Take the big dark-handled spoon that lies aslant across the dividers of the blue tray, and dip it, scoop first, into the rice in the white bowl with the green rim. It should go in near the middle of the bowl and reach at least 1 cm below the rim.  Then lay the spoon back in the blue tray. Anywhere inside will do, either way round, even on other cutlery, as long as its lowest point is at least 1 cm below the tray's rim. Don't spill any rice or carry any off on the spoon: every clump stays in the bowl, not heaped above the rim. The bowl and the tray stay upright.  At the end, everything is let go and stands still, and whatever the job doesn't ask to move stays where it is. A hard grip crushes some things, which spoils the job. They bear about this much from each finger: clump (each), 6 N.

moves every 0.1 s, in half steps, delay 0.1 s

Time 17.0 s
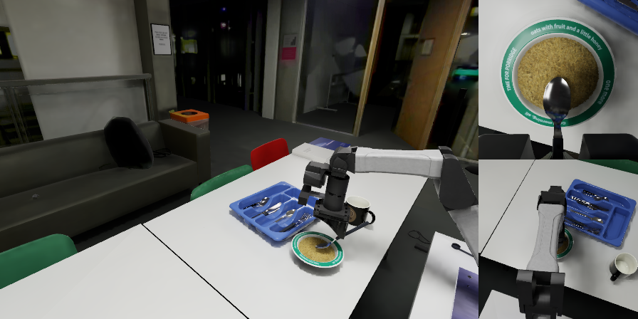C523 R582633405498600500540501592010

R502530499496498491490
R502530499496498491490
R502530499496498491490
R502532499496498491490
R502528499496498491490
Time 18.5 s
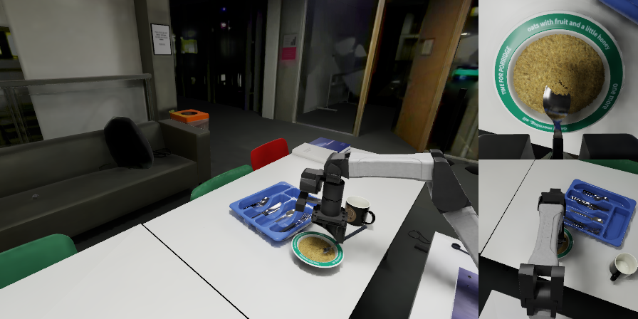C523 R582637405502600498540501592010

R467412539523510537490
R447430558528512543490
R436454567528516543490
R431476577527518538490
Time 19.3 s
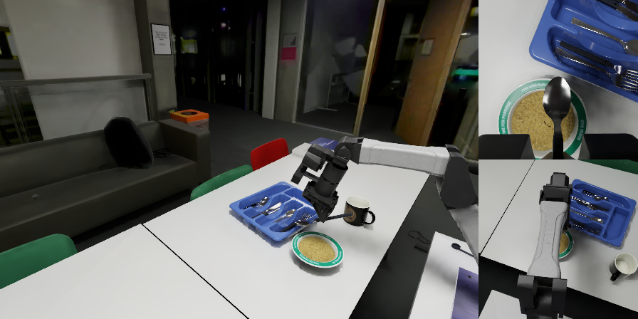C523 R568626418474595519547495588010

R431518591519522530490
R433514594520522532490
R432510595520522532490
R434508596522522535490
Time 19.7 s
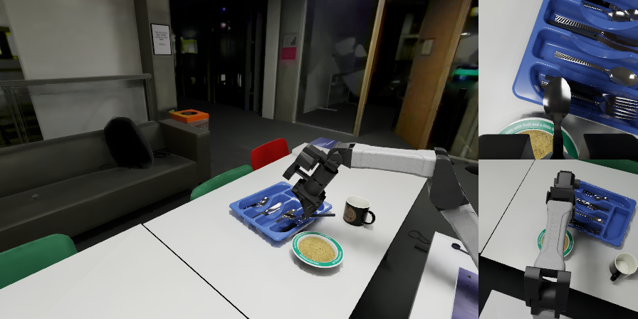C523 R559631428465589529555494583010

R436508597522522535490
R440514598520522532490
R444518599520522532490
R448524600518522532490
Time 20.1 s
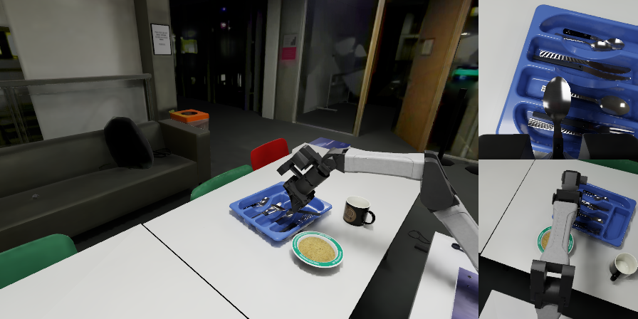C523 R551634440457581540562494578010

R452524599518524532490
R455528596516522531490
R458532594517522529490
R470516571512516524490
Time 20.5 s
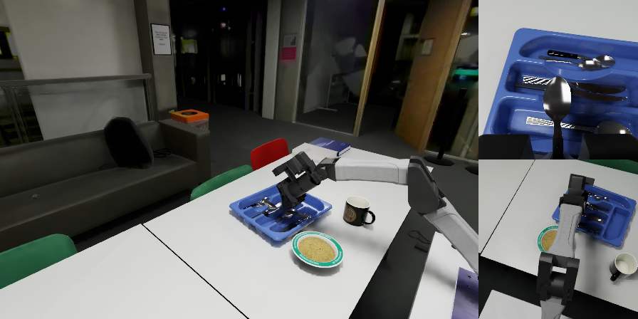C523 R544641451453573549569496572010

R477520562511516520490
R481520553510514517490
R482522551508512517490
R490520543506510514490
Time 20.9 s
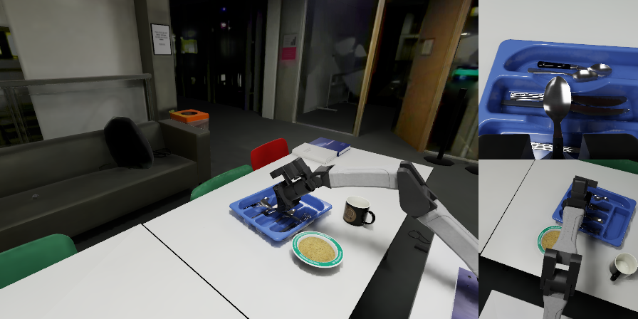C523 R541647458451568554573498568010

R497520534504510509490
R500516531502508507490
R501520525500508506490
R502524523501506504490
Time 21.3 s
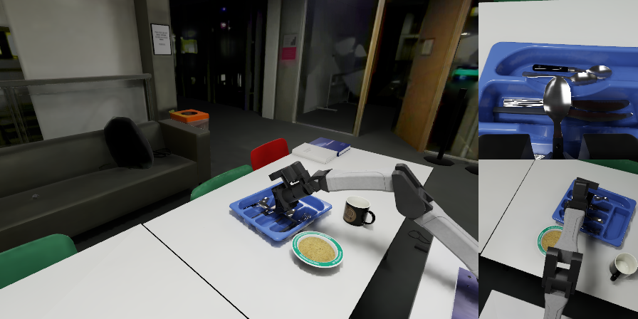C523 R540650460451567556574498567010

R504524522501506504490
R504522522501506504490
R504522522501506504490
R507526521499506504490
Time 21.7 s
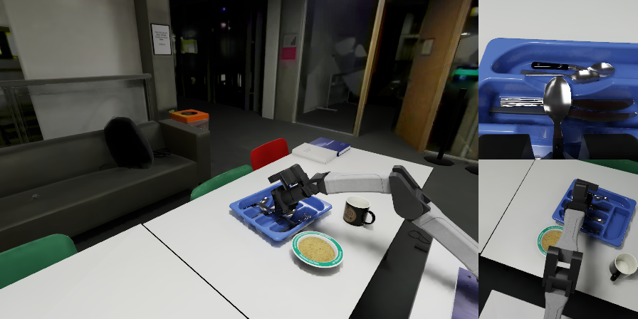C523 R540653460451567556575498567010

R509522521499506504490
R507516519499506504490
R507510519499506504490
R505508518501506504490
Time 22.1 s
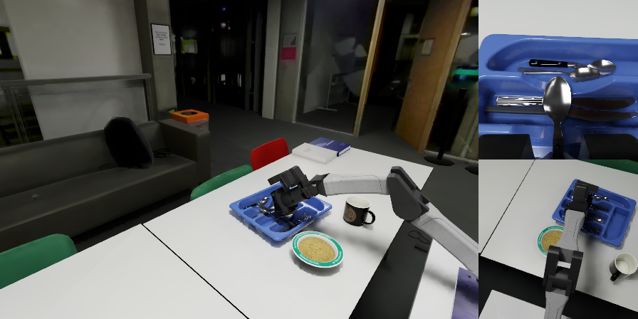C523 R540655461452567556575498566010

R506508516501506504490
R506508516501506504490
R506508514
R508512510
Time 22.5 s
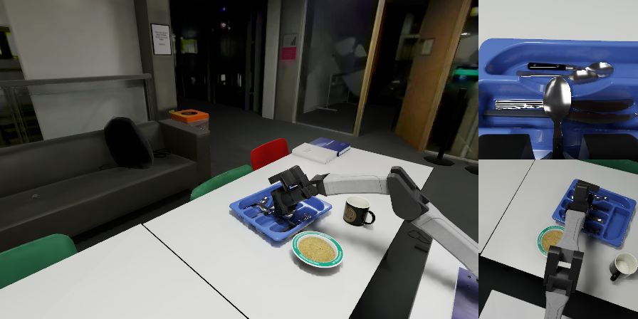C523 R540654462451566557576499565010

R506514502
R503512497
R502508494
R499502496
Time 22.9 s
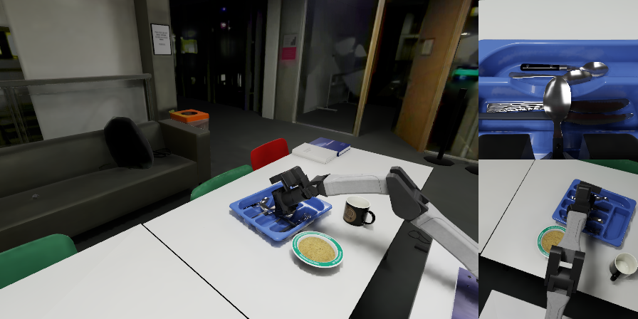C523 R541656464452566558577500564010

R499498496
R499498496
R499498496
R497498495
R499496498
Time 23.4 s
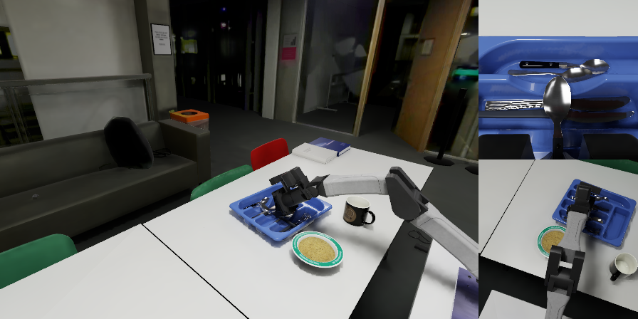C523 R541656463453566558577500564010

R498494499
R500494500
R498494499
R500494500
R500494500500500500517
R500494500500500500517
R500494500500500500516
R500496500
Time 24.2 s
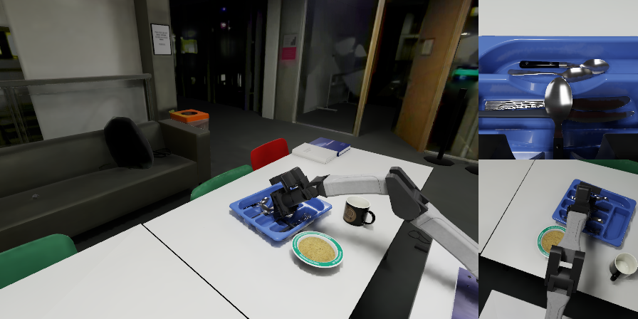C523 R541656463453567558577500564028

R500496500
R500496500
R500496500
R499496502
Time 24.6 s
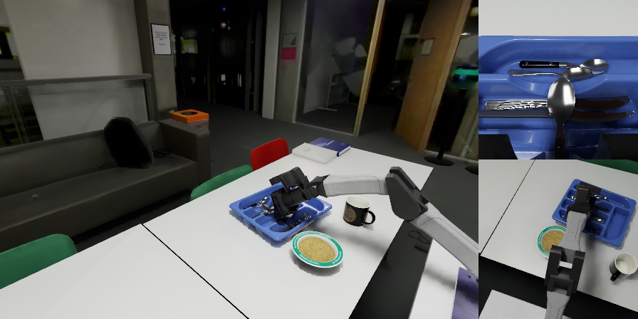C523 R541656463453567558577500564026

R497468503503500505500
R493438504506500508500
R493402504511500513540
R493366504514498518540
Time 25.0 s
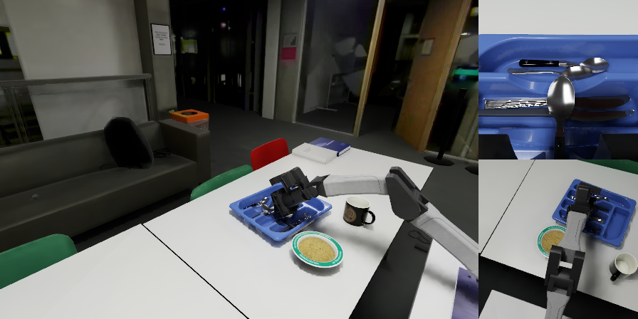C523 R541656463453567557577499564032

R500352500514500518535
R510358492512500516514
R511410489508498510500
R513462489
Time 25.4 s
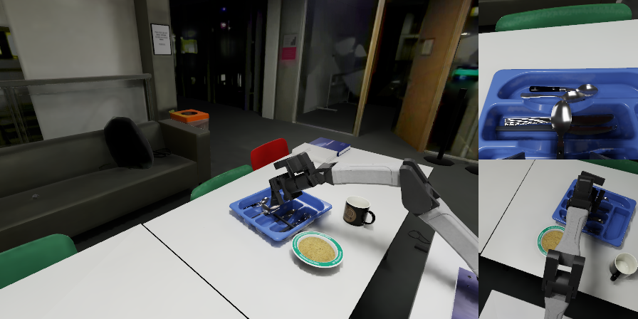C523 R541637464448559562577502564073

R508500492
R504512493
R502504494
hold
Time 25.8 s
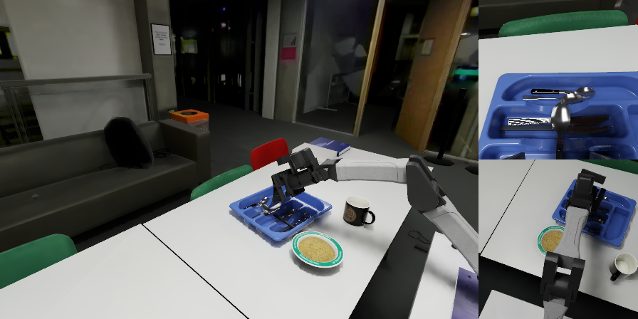C523 R542635463448559562577502564073

hold
R499492498
R496486501
R496482501
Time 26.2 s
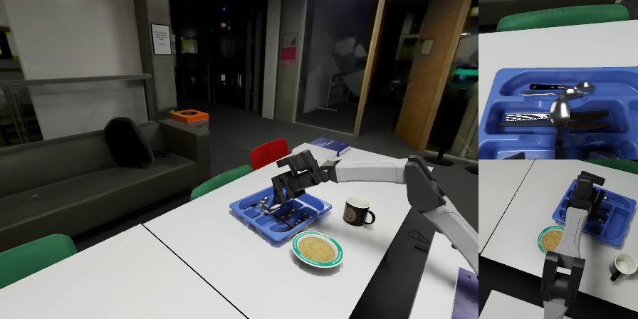C523 R543637462448560561577501564073

R495482503
R498484501
R498486501
R498492501
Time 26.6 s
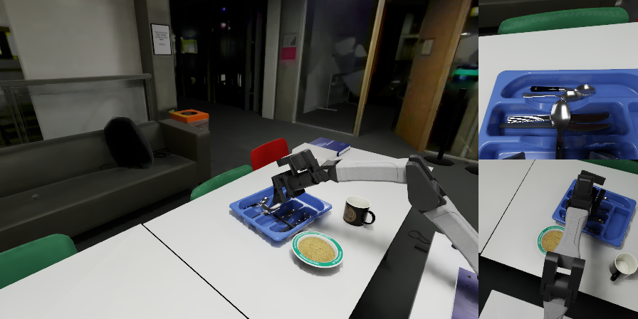C523 R542635462448559561577502564073

hold
hold
hold
hold
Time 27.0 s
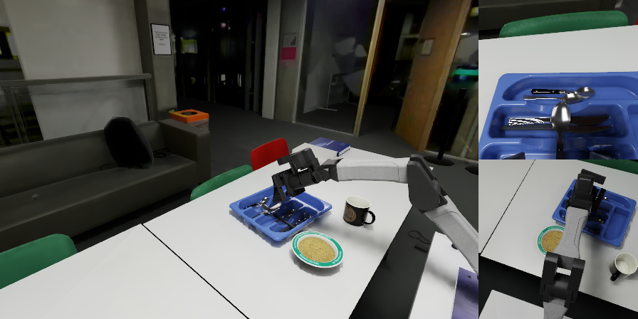C523 R542634462447558562577502564073

hold
hold
hold
hold
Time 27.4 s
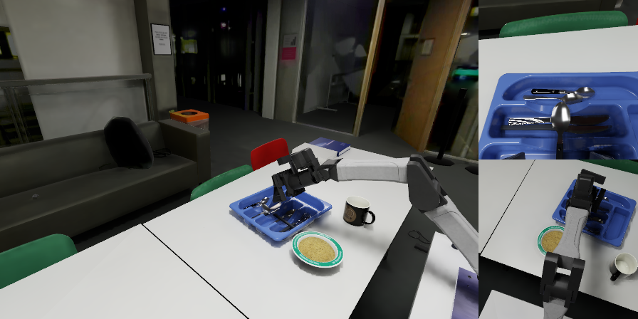C523 R542634462447558562577502564073

hold
hold
hold
hold
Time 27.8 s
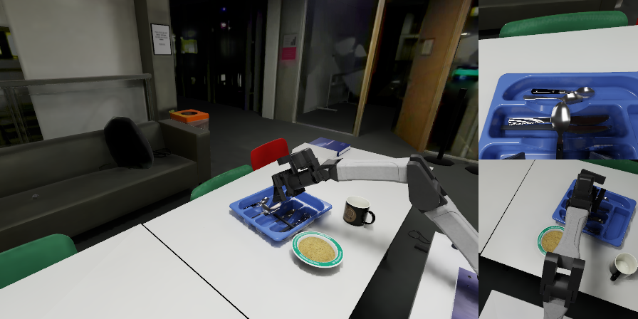C523 R542634463447558562577502564073

hold
hold
hold
hold
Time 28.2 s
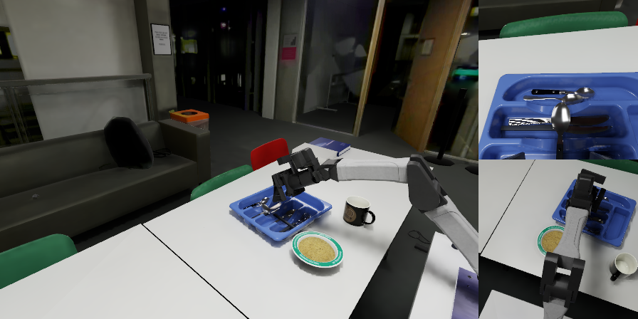C523 R542634463447558562577502564073

done
